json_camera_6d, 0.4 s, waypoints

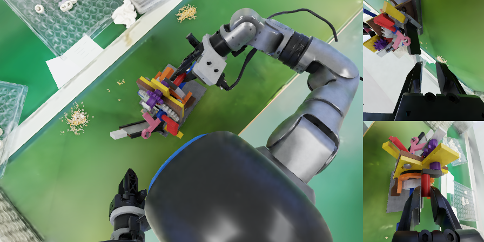R 1 -99 620, -69 48 54, -71 -59 -39, 14. L -115 119 602, -13 -64 75, -47 71 52, 22. Camera 765, 0 -19 -98
{"right": {"position": [0.001, -0.099, 0.620], "rotation": [-0.136, 0.653, -0.745, -0.711, -0.588, -0.386], "gripper": 0.014}, "left": {"position": [-0.115, 0.119, 0.602], "rotation": [0.873, 0.283, 0.397, -0.468, 0.711, 0.524], "gripper": 0.022}}

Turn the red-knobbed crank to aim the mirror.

{"right": {"position": [-0.004, -0.104, 0.604], "rotation": [-0.124, 0.652, -0.748, -0.711, -0.584, -0.392], "gripper": 0.000}, "left": {"position": [-0.115, 0.120, 0.602], "rotation": [0.873, 0.284, 0.397, -0.469, 0.712, 0.523], "gripper": 0.022}}
